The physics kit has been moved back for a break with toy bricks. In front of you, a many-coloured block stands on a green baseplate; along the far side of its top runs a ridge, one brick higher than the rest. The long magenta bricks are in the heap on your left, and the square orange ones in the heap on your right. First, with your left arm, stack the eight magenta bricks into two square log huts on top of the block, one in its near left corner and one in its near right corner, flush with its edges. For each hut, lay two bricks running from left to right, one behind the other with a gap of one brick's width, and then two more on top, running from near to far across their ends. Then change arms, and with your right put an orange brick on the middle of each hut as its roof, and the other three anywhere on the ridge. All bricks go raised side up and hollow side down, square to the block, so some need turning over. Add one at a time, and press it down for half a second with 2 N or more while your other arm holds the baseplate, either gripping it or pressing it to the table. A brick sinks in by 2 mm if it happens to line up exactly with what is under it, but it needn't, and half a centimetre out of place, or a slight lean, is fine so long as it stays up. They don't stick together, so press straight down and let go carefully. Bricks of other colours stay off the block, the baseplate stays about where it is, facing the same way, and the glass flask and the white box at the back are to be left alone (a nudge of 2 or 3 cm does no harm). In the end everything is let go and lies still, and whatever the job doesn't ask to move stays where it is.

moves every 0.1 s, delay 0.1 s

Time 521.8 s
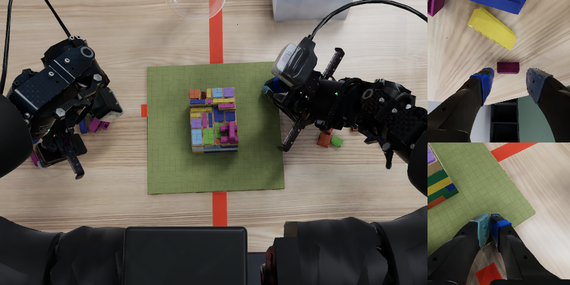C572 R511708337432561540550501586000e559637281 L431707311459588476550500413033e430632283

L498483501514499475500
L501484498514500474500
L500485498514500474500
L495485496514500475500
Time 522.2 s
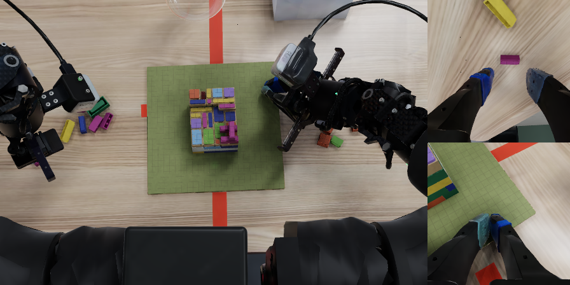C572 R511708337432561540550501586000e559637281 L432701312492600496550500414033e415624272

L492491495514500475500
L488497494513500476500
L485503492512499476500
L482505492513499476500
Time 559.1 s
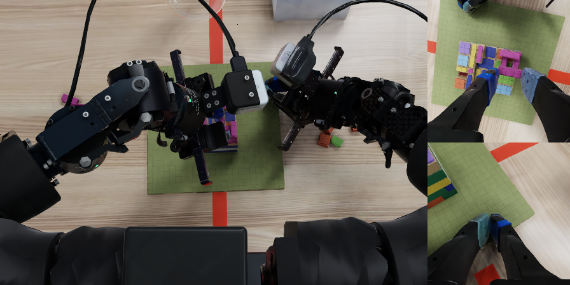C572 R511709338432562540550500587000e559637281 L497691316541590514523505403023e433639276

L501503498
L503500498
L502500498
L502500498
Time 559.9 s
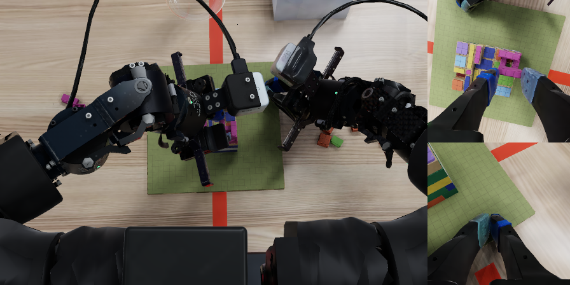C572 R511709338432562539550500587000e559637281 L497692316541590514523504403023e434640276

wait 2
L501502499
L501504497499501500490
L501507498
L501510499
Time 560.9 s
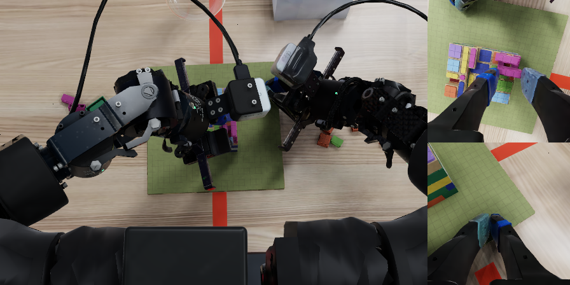C572 R511709338432562539550500587000e559637281 L498695315541590513523504403023e435640275

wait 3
R500501500
R500502499
R500505497 L498502500500500501490
R502508496 L496503499
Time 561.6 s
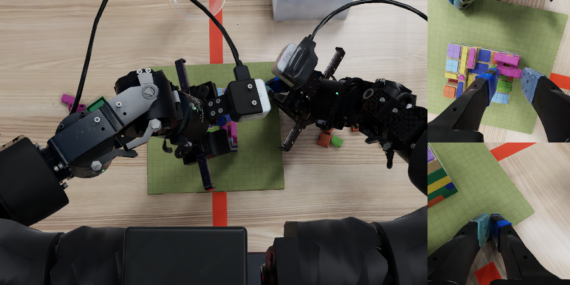C572 R512708338431561540550500586000e559637281 L498696315541590513523504403023e435640275

R501507496 L494505498499500503490
R501507495 L492507496498500504490
R501507495 L493506497498500503490
R501507495 L493506497499500503490
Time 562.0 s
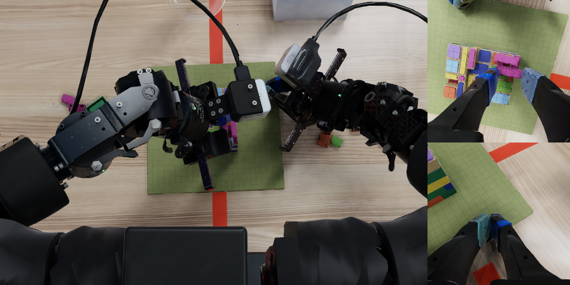C572 R512708338430559541551500586000e558637281 L498696315541590513523504403023e435640275

R501507495 L493506497499500503490
R501507495 L493506497499500503490
R501507495 L493506497499500503490
R501506496 L493506497499500503490
R501507495 L494506497499500503490
R501507495 L494506497499500503490
R501507495 L493506497499500503490
R501507495 L494506497499500503490
R501506495 L494505497499500503490
R501506495 L494505497499499503490
R501507495 L494505497499499503490
R502507495 L494505497499500503490
R502507495 L493506497499500503490
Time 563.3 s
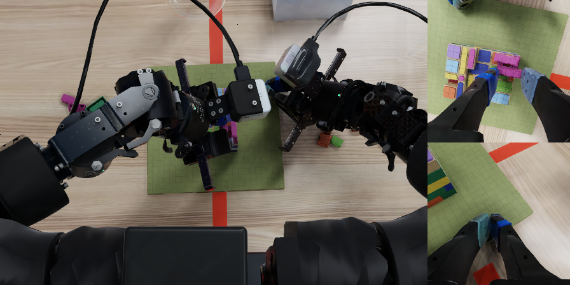C572 R512708338430559541551500586000e558637281 L498696315541590513523504403023e435640275

R502506495 L494505497499500503490
R502506495 L494505497499500503490
R502506495 L498502499500500501490
R502506495 L502498501500500499490
R502506495 L501498501
R502506495 L501499501
R500502498 L501499501500500500518
R499498500 L501499501500500500518
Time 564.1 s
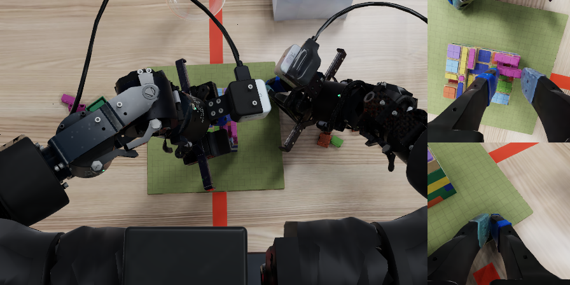C572 R512708338430559541551500586000e558637281 L498696315540591513523504403025e435640275

R499498500 L502496502501500499513
R498498500 L503491502
R498498500 L503485502
R499498500 L502481503
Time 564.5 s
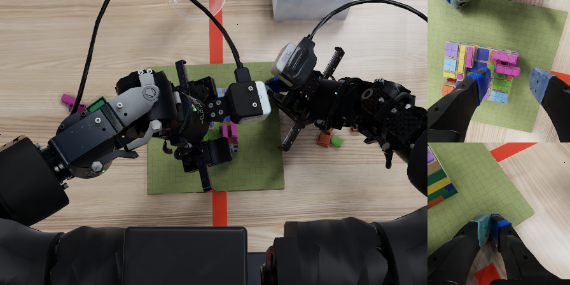C572 R511709338432561540550500586000e559637281 L498695314539591512522504402040e435640276

L496478507
L490478510
L482485512501487501482
L480490512500477503482e491497495
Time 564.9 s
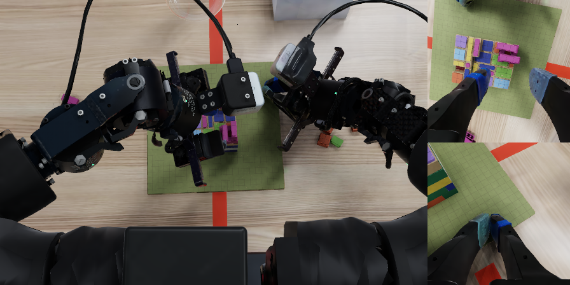C572 R511709338432562539550500587000e559637281 L494689316538591513525503403036e432639275

L478495510498473503489e493499493
L478497510498473503500
L478500510498472503500
L479501510498472502500
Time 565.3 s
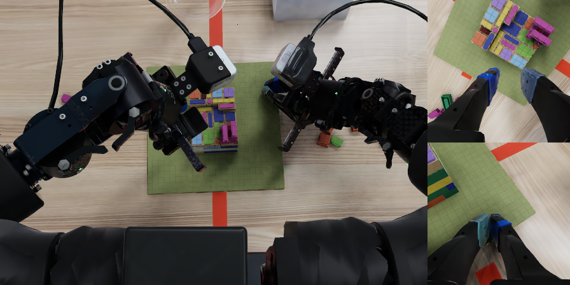C572 R511709337432562539550500587000e559637281 L485689319526594522558503419022e430639273

L478501511498472502500
L478501511497472502500
L478502511497472502500
L479503511497472501500
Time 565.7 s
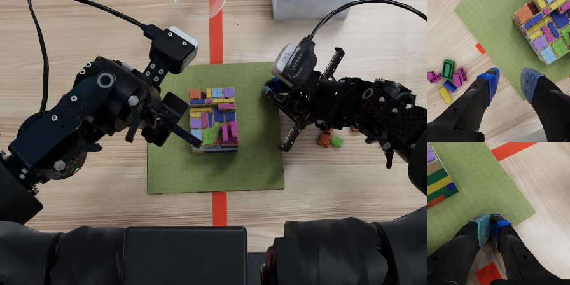C572 R511709337432562539550500587000e559637281 L475690322512596525585503448022e431640271

L479504510496472500500
L479504511496472500500e503500505
L479504510496472500500e503500505
L478503512496472500500
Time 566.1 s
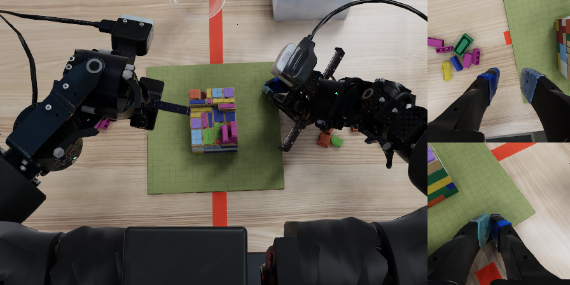C572 R511709337432562539550500587000e559637281 L466693324501598521599502484022e432641271

L479503512496472499500
L479503512496472498500
L479503511497471497500
L479503512497471497500e517508501
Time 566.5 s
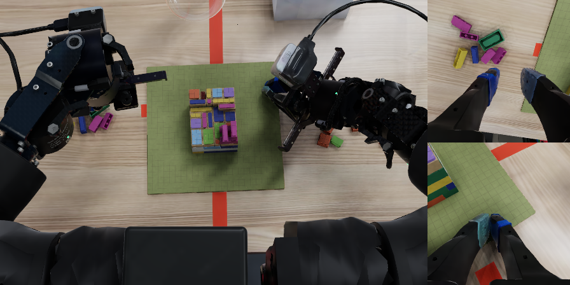C572 R511709337432562539550500587000e559637281 L456696327495599513597502523022e435641272

L480504511497471497500e527511501
L481506509496471496500
L480507508496471495500
L479505510497470495500
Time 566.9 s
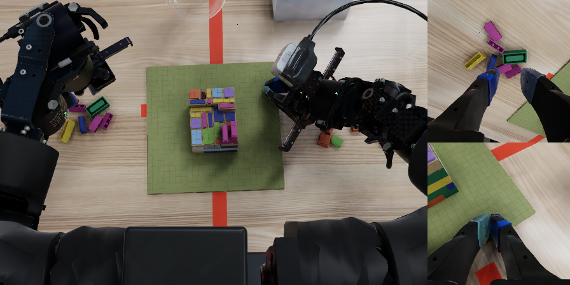C572 R511709337432562539550500587000e559637281 L447698330494600506581502558022e443644274

L480504511498470495500
L482505510498470494500
L490507507499482495500
L499509504500494497500
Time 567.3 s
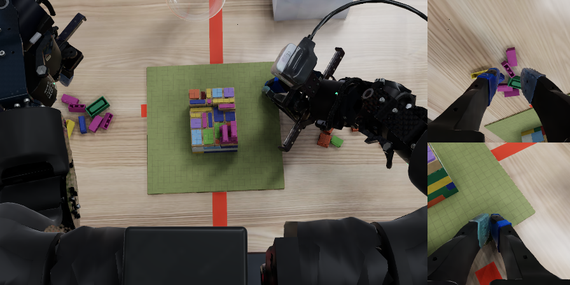C572 R511709337432562539550500587000e559637281 L438701332498600500554501584022e452644280

L503505502
L502500503
L501498505e506499502
L501497505e506499502
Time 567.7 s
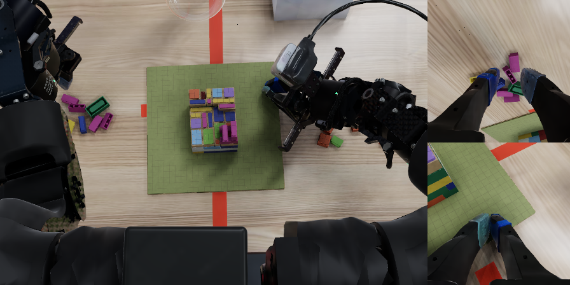C572 R511709337432562539550500587000e559637281 L438703332499600499552502585022e453643281

L502497504
L500497504
L500498503
L500499502
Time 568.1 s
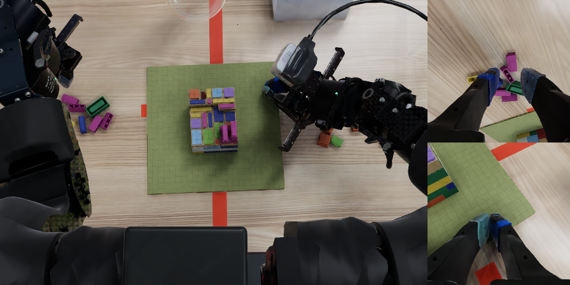C572 R511709337432562539550500587000e559637281 L438703332500600500552501586022e454643282

hold
hold
hold
hold
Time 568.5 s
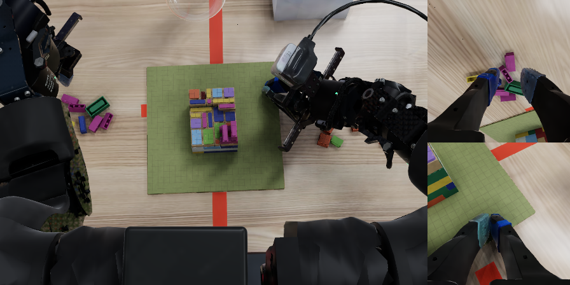C572 R511709337432562539550500587000e559637281 L438703333500600500551500586022e454643282

L500506501
L500512501
L502514499
L502513498
L502510499
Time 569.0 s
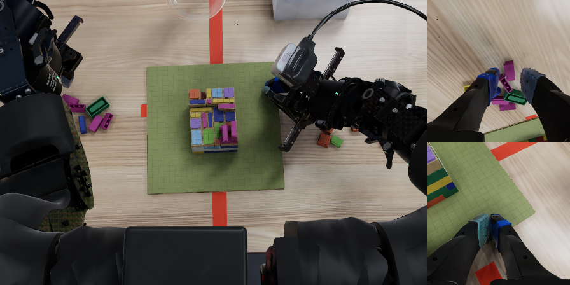C572 R511709337432562539550500587000e559637281 L438706333499600501551500586022e454642283

L501509499
L502506499
L501504499e506500501
L501502499501500500483e506500501
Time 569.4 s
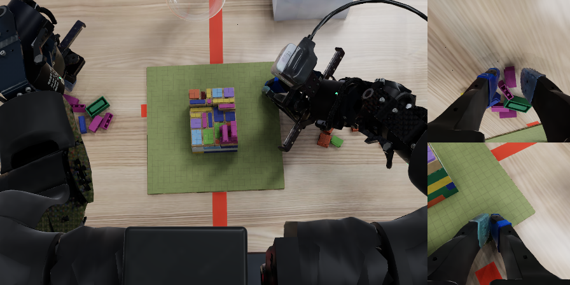C572 R511709337432562539550500587000e559637281 L438709333499600500551500586022e455642284

L502501499501500499483
L501500499500500499493
hold
L499501498
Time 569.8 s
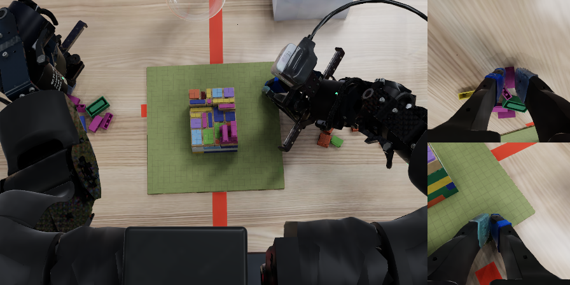C572 R511709337432562539550500587000e559637281 L439709334500600502551499586010e456642284

hold
L500495499
L500490500
L492487497500505501490
L487487493500510501490
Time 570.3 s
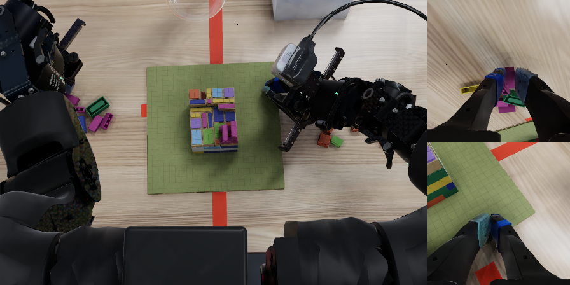C572 R511709337432562539550500587000e559637281 L439707333501600501552499585010e456642283

L480493489500511502490
L478498489500511502490
L482506490500511501490
L487511492500511500490
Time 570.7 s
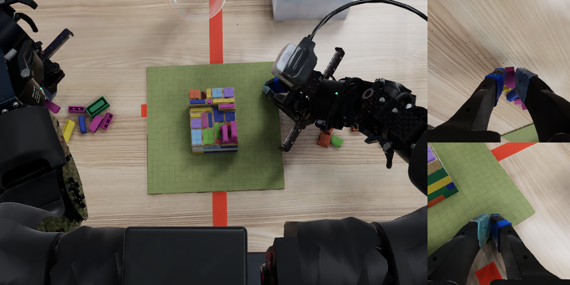C572 R511709337432562539550500587000e559637281 L432705329500600501564499577010e453644280

L493512495500507500490
L497511497
L500507499
L499503500
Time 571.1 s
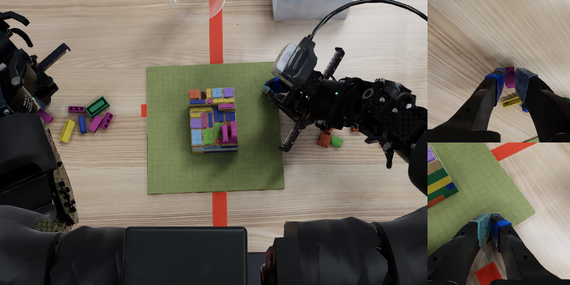C572 R511709337432562539550500587000e559637281 L430709327500600501570499571010e451644279

L499500501500500501514
L499500501500500501512
L499500501500500500509
hold
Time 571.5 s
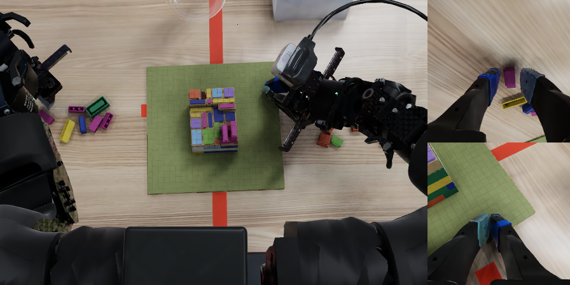C572 R511709337432562539550500587000e559637281 L430709327500600500570500571021e450644279

hold
hold
L500494500
L500488500
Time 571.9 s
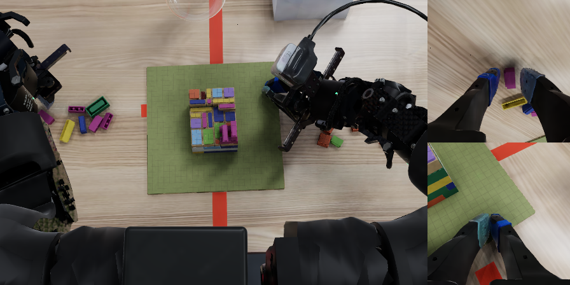C572 R511709337432562539550500587000e559637281 L430709328500600500570500571021e450644279

L499487501505510504500
L499491500509520507500
L501493498511525508512
L503492501512525507512e491508469
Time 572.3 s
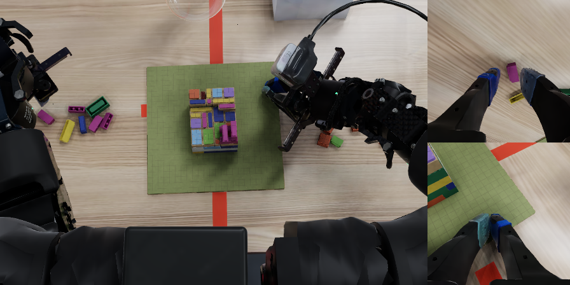C572 R511709337432562539550500587000e559637281 L429705328494599509582500558024e450646273

L502491501513524505507e486505469
L498491499513525506500
L498492498513524505500
L501492498513524503500
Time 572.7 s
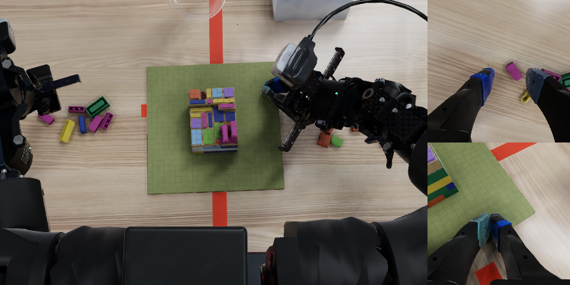C572 R511709337432562539550500587000e559637281 L429701328493595529597499526033e447648261

L499492497513524501500
L498493495513524500500
L496496493513524499500
L495497492513523498500
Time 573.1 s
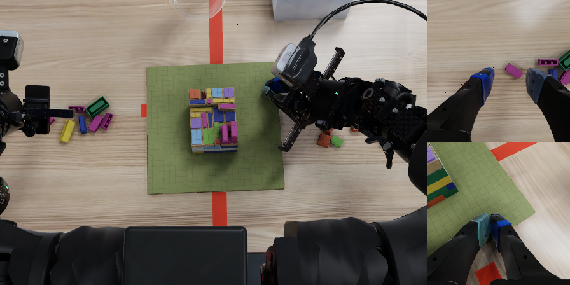C572 R511709337432562539550500587000e559637281 L430698328505588548600500490033e440647251

L495500491512523497500
L495504490511523496500
L494506490510523495500e464478501
L495508489509523494500e458471511
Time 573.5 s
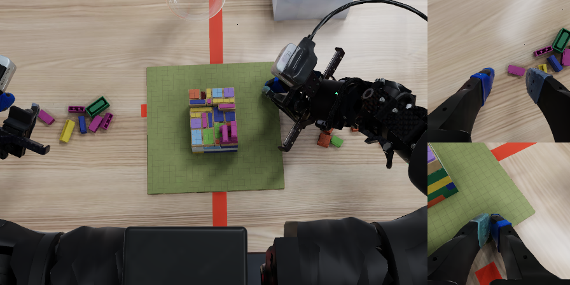C572 R511709337432562539550500587000e559637281 L429697327528575560590501457033e431641247

L494509487507524494500
L495507488507524493500
L493511491503514497500
L493515494499504501500
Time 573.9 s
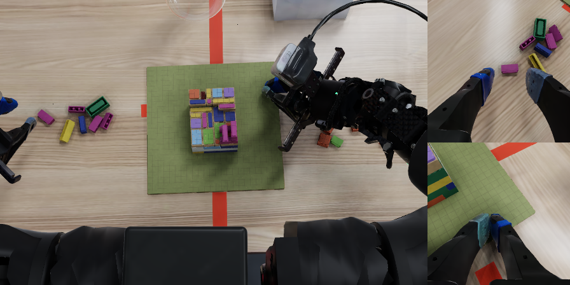C572 R511709337432562539550500587000e559637281 L429698324553563557572501431033e417632255

L499510498
L503504499e499499505
Le498497504
hold
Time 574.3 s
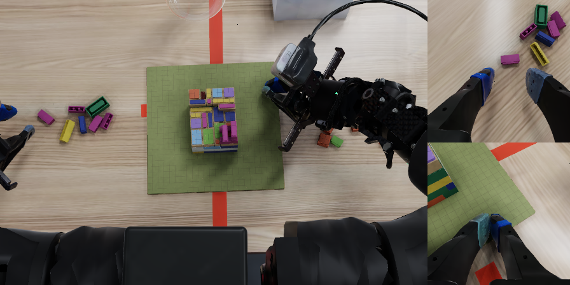C572 R511709337432562539550500587000e559637281 L428702322554564555571500430033e417632258

hold
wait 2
L506503504500497500500
L511506508500493500500
L516508510500491499500
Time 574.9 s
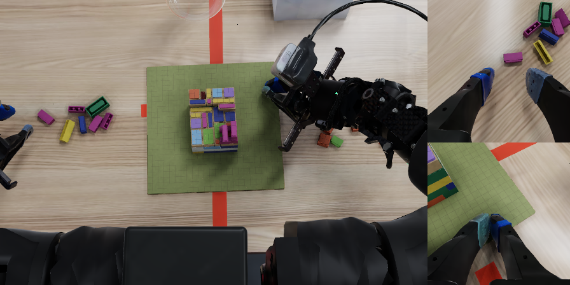C572 R511709337432562539550500587000e559637281 L428702324551565557573501432033e417632258

L518509509500491498500
L511509505500495499500
L505510501e503502508
L500510499e501500510
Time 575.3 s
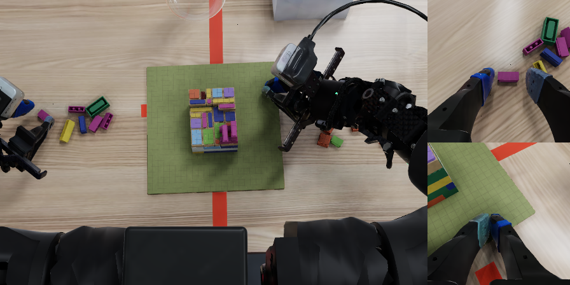C572 R511709337432562539550500587000e559637281 L433705327547564561579500439033e420635258

L500509498
L499506499
L501504500
L502503500500500500481
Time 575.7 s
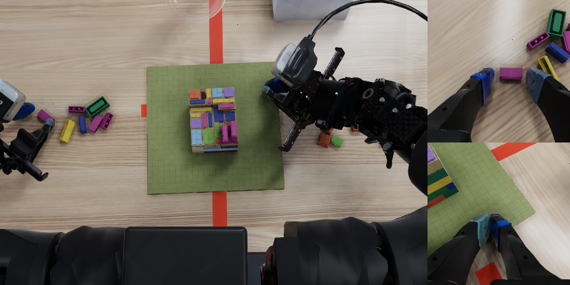C572 R511709337432562539550500587000e559637281 L433708327546564562580501440033e421635260

L501502499500500500481
L502501499500500499489
L501501499500500500492
L502502499500500500492
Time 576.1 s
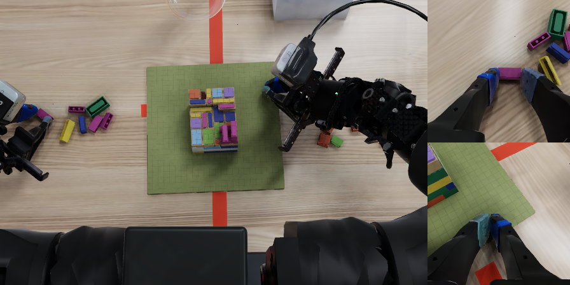C572 R511709337432562539550500587000e559637281 L433708327546564562580501440022e421635261

L502501499500500500492
L501496499
L500491499
L500487497492496506490
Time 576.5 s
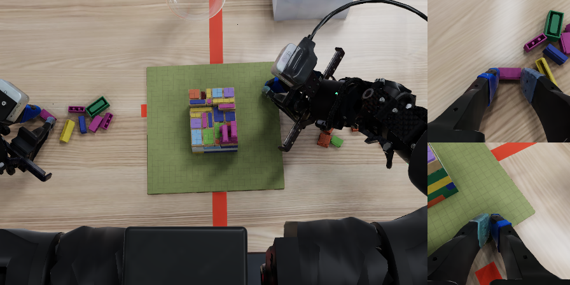C572 R511709337432562539550500587000e559637281 L434708326547564561580500439022e420634260

L501485497484491512490e480479486
L511483496482490512490e484482492
L517486493481491511490
L518491489480491510490
